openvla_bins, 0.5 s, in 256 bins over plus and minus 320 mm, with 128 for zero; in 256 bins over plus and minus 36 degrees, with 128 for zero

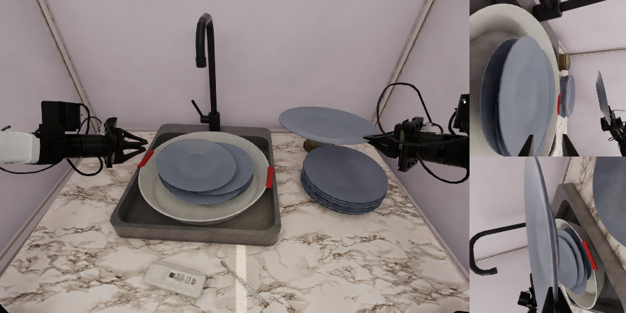R 314 -41 542, -57 -20 79, 15 93 34, 3. L -255 -30 641, 78 -4 63, 41 -73 -55, 24. Camera 563, 2 -77 -64

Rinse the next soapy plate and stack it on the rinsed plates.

155 164 150 123 148 141 0 128 123 126 142 132 128 65
